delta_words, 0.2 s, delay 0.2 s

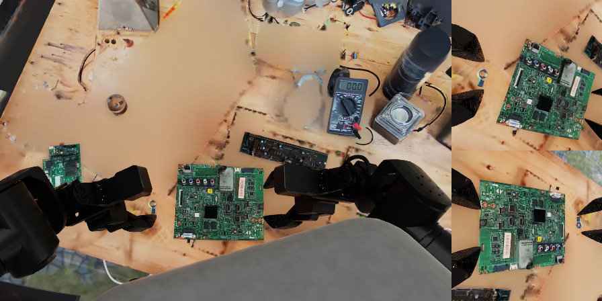R 84 953 161, -55 84 2, 2 -1 100, 56. L -155 952 154, 43 89 14, 30 0 -96, 41. Camera 964, 0 96 27, 100 0 0

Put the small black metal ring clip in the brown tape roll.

R tipaway 0 close 1 L right 1 up 1 near 3 tipaway 0 close 41
